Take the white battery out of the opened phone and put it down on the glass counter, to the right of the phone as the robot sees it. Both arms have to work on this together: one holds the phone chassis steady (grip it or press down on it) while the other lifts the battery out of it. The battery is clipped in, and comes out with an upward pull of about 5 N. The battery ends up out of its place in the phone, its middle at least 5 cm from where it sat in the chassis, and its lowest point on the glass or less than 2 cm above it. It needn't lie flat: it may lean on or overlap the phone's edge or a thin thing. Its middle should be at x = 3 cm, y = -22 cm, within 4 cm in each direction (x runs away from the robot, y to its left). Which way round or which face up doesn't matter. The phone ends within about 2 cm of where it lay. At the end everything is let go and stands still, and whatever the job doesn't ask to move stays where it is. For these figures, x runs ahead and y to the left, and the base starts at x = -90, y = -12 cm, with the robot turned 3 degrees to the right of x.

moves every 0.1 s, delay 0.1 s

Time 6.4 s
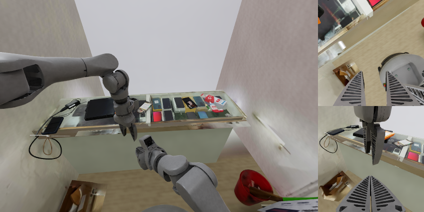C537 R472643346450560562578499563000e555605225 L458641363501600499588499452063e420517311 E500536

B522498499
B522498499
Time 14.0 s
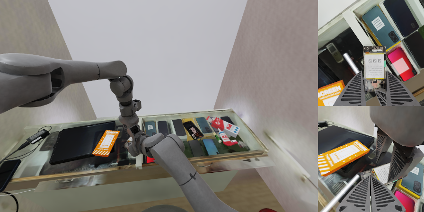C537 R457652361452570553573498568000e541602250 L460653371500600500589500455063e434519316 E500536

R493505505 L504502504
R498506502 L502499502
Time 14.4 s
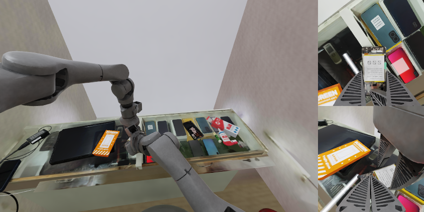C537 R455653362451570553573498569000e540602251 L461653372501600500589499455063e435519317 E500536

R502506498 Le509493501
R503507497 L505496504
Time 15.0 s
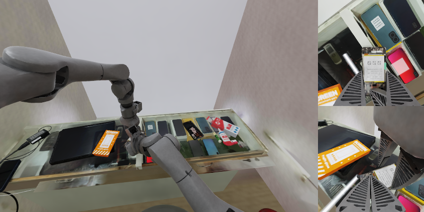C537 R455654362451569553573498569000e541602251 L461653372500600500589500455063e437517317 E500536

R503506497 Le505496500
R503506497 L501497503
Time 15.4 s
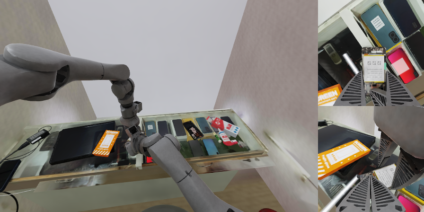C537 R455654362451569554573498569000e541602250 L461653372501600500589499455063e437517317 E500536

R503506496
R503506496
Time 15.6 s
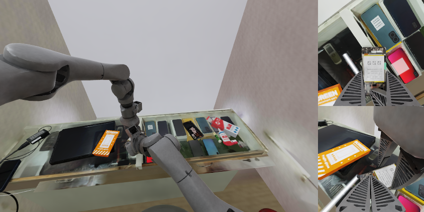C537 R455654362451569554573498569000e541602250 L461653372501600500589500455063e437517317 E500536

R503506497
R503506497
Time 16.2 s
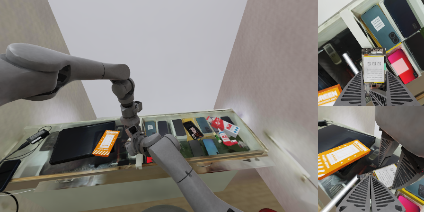C537 R455654362451569554573498569000e541602250 L461653373501600500590499456063e438517317 E500536

R503506497 L499504498
R503506497 L500504498e508498501
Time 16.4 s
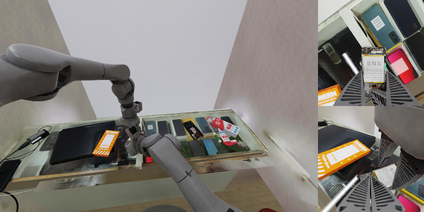C537 R455654362451569554573498569000e541602250 L461654372501600500590499456063e439517317 E500536

R503506497 L500504498e509497501
R503506497 L503499504
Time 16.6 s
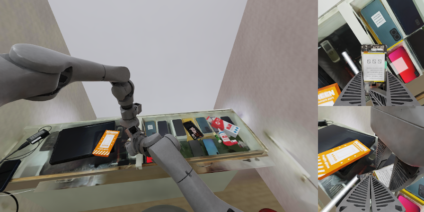C537 R455654362451569554573498569000e541602250 L461655371501600499590499456063e440517317 E500536

R503506497 L502500502
R503506497 L500502501
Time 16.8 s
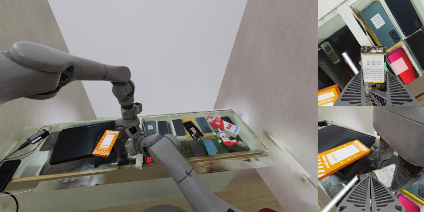C537 R455654362451569554573498569000e541602250 L461655372501600499590499456063e441517317 E500536

R503506497 L499502501
R503506497 L499503501
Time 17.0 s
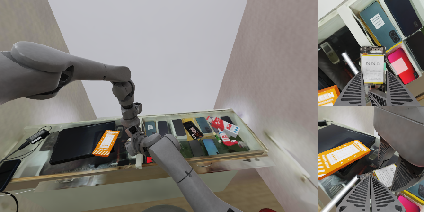C537 R455654362451569554573498569000e541602250 L462655372501600499590498456063e441517317 E500536

R503506497 L498503500
R503506497 L498504500
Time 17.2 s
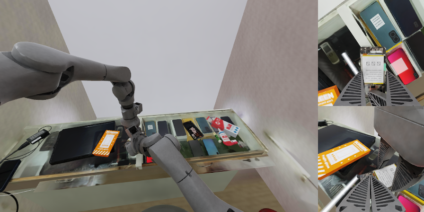C537 R455654362451569554573498569000e541602250 L462655372501600499590498456063e441517317 E500536

R503506497 L498504500e508499500
R503506497 L498504500e508498500
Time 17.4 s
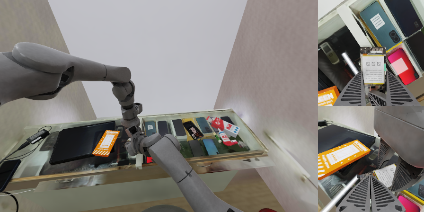C537 R455654363451569554573498569000e541602251 L462656372501600499590499456063e442516318 E500536

R503506497 L500500500
R503506497
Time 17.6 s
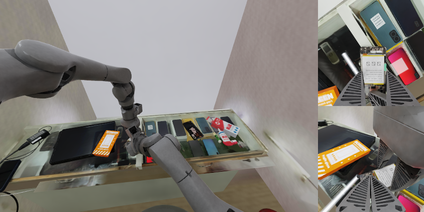C537 R455654363451569553573498569000e541602251 L461656372501600499590499456063e443516318 E500536

R502506497
R502505497
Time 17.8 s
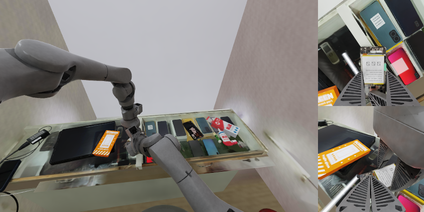C537 R455654363451569554573498569000e541602251 L462656372501600500590499456063e443516318 E500536

R502505497 L500500500500500500495
R502505497 L500500500500500500495
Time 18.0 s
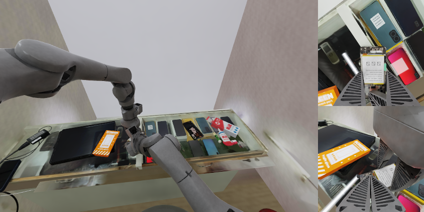C537 R455654363451569554573498569000e541602251 L461656372501600500590499456062e443516318 E500536

R502505498 L500500500500500499491
R502505498 L501500500500500499491
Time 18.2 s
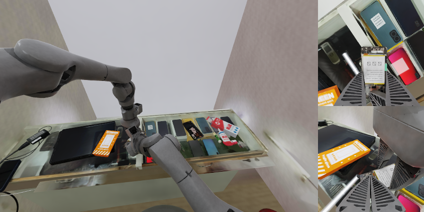C537 R455654363451569554573498569000e541602251 L461656372501600500590499456057e442516318 E500536

R502505497 L501501500499500500491
R502505497 L501501500499500500495
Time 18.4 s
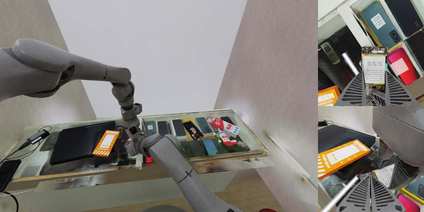C537 R455654363451569554573498569000e541602251 L461656372501600500590499457057e443516318 E500536

R502505498 L501501500500500500495
R502505497 L500501500500500500495
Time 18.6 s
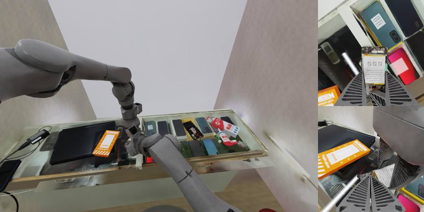C537 R455654363451569554573498569000e541602251 L461656372501600500590499456057e443516318 E500536

R502505497 L500501499500500500506
R502505497 L500501499
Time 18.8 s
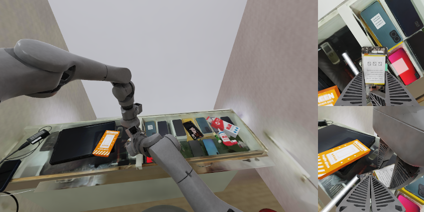C537 R455654363451569554573498569000e541602251 L461656372501600500590499456057e443516318 E500536

R502505497 L500498500
R502505498 L500495500
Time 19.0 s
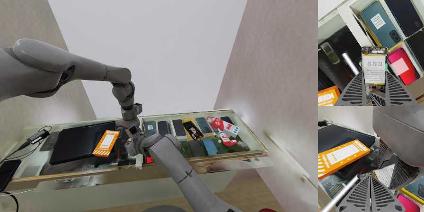C537 R455654363451569554573498569000e541602251 L461656372501600500590499456057e442516318 E500536

R502505498 L500492500
R502506497 L500490500
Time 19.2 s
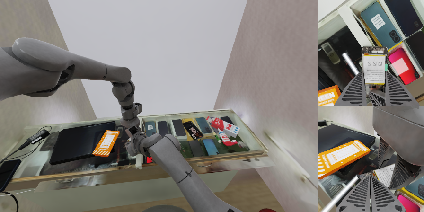C537 R455654363451569554573498569000e541602251 L462654372501600500590499456057e442515317 E500536

R502505497 L499489501
R502505498 L499488502
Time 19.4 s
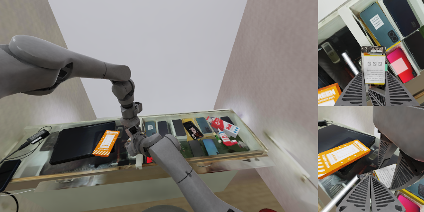C537 R455654363451569554573498569000e541602251 L462652372501600499590498456057e442513317 E500536

R502505498 L499490503
R502505497 L498491503
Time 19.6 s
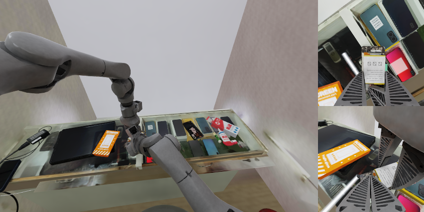C537 R455654363451569554573498569000e541602251 L462650372501600499590498456057e441512317 E500536

R502505497 L498495502
R502505498 L498498502e504496500
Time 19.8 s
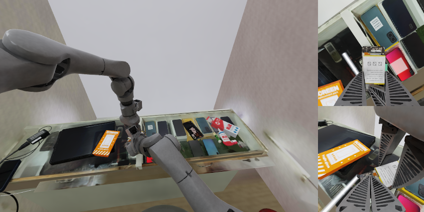C537 R455654363451569554573498569000e541602251 L462649371501600499590498456057e441511317 E500536

R502505498 L498499502e505497501
R502505497 L501498504
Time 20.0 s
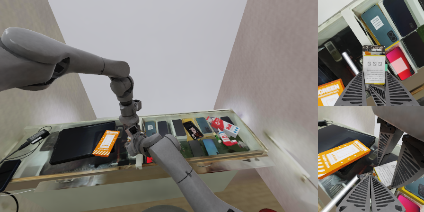C537 R455654363451569554573498569000e541602251 L461649371501600499590498456057e442511317 E500536

R502505497 L501499503
R502505498 L499500502
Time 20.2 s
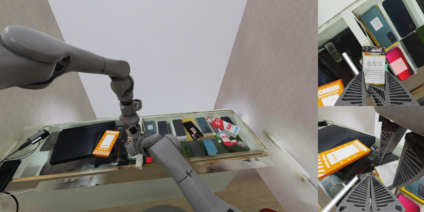C537 R455654363451569554573498569000e541602251 L462649372501600499590499456057e442510317 E500536

R502505498 L499500502
R502505497
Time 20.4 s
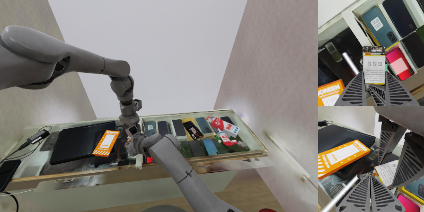C537 R455654363451569554573498569000e541602251 L461649372501600500590499456057e442510317 E500536

R502505497
R502505498
R502505498
R502505497
R502505497
R502499497 L504500499
R503493497500499500500 L508499498
R503482497502499502500 L516498496
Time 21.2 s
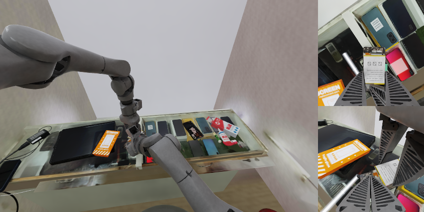C537 R456653362451569553573499569000e542602250 L463649372501600500590499457057e443510317 E500536

R503474496503499503500 L523497495
R505474491502499504500 L533497493
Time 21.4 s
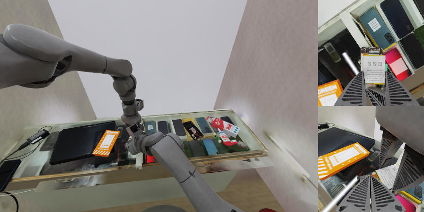C537 R457647362449567555572498569000e543603250 L467648371501600500590499457057e444510317 E500536

R507475489502499504500 L539497491
R509481489502500503500 L541499490
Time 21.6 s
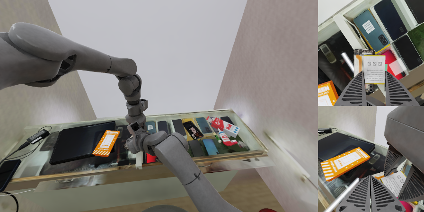C537 R458642360447564556572499570000e545604248 L474647369501600499590499457057e448509317 E500536

R508486490502500502500 L540501491
R506491492 L541503490
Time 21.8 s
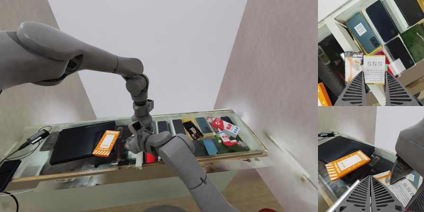C537 R460638358446562557572499570000e547604246 L482647368501600500590499457057e452509317 E500536

R505493494 L541505490
R503497496 L540508489
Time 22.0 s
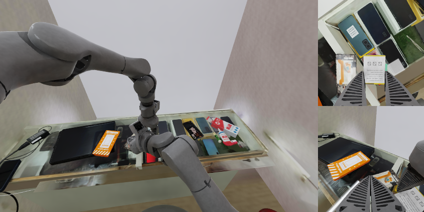C537 R461637357446562557572499570000e548605245 L490647366501600500590499457057e456510317 E500536

R501500498 L540510489
R501501499 L534512490
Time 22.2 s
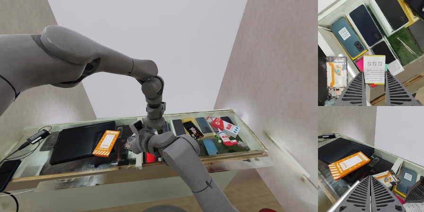C537 R461636357446562557572499570000e548605245 L498649365501600500590499457057e461512317 E500536

R500501499 L529514491e515520501
L519515493e509521501
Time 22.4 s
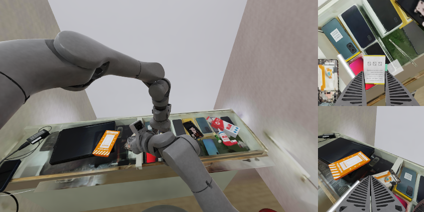C537 R461637357446562557572499570000e548605245 L505650364501600501590499457057e464515317 E500536

L509518493
L503514497
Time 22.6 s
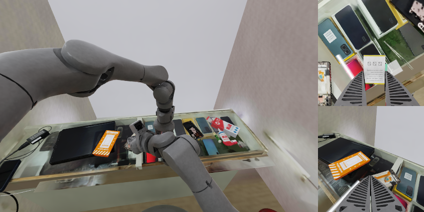C537 R461637357446562557572499570000e548605245 L506654363501600500590499457057e466518317 E500536

L502510498
L500508498
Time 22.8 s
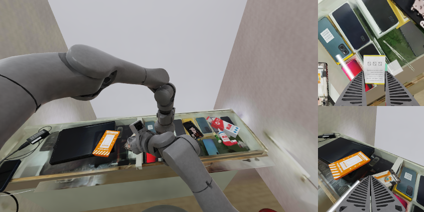C537 R461637357446562557572499570000e548605245 L507655363501600500590499457057e467519317 E500536

L500506498
L500504498
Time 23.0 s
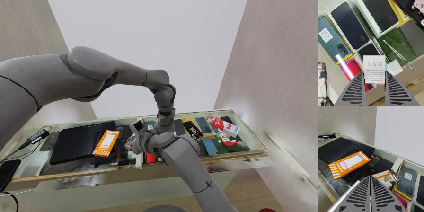C537 R461637357446562557572499570000e548605245 L507656363501600500590499457057e467520317 E500536

L500503499e498506502
L499503499e498506502
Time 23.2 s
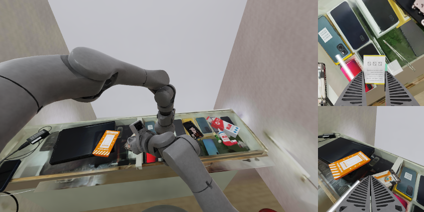C537 R461637357446562557572499570000e548605245 L508656363502600500590499456057e467521317 E500536

L497503498
L497502499
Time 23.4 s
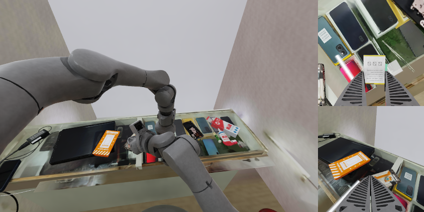C537 R461637357446562557572499570000e548605245 L507657362501600500590499456057e466521317 E500536

hold
L500501499499500500514
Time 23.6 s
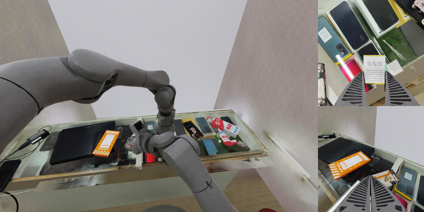C537 R461637357446562557572499570000e548605245 L507657362501600500590499456057e466521317 E500536

L500501500499500500513
L501501500500500500508
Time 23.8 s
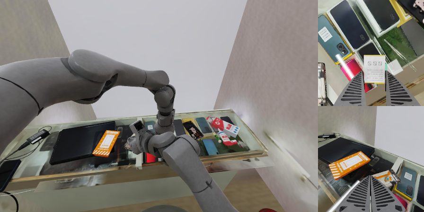C537 R461637357446562557572499570000e548605245 L507657362501600499590499457067e467521317 E500536

hold
hold
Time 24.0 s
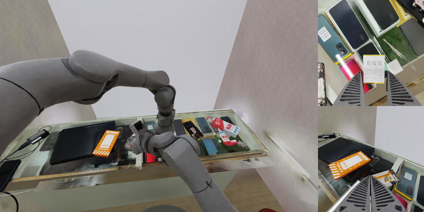C537 R461637357446562557572499570000e548605245 L507657362501600499590499456068e467521317 E500536

hold
L500494501
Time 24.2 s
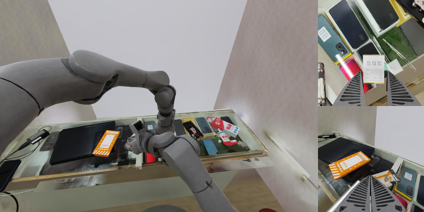C537 R461637357446562557572499570000e548605245 L507657362501600499590499456068e466521317 E500536

L500488500
L500478500
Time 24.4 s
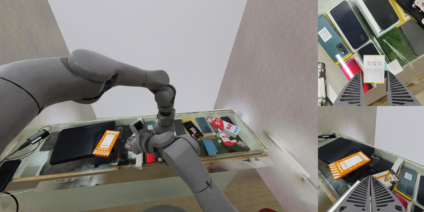C537 R461637357446562557572499570000e548605245 L507654362501600499590499457068e466519317 E500536

L500470501
L500469502
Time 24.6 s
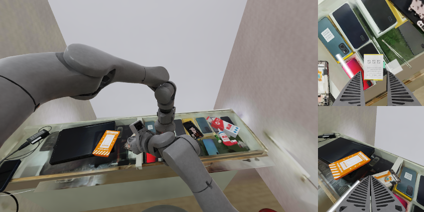C537 R461637357446562557572499570000e548605245 L507648362501600499590499457068e464515317 E500536

L499471502e489486501
L499478501e490491501
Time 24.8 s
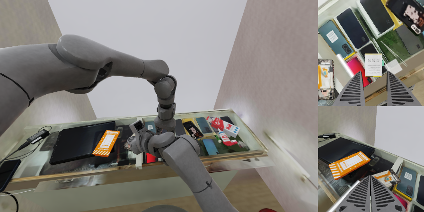C537 R461637357446562557572499570000e548605245 L508643362501600500590499456068e463513317 E500536

L498486499
L499493499
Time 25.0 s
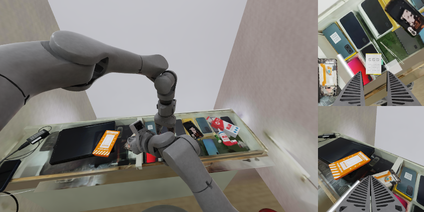C537 R461637357446562557572499570000e548605245 L507640362501600499590499457068e462511317 E500536

L500497500
hold
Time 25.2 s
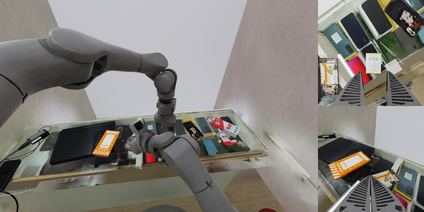C537 R461637357446562557572499570000e548605245 L507640362501600500590499457068e461511317 E500536

hold
hold
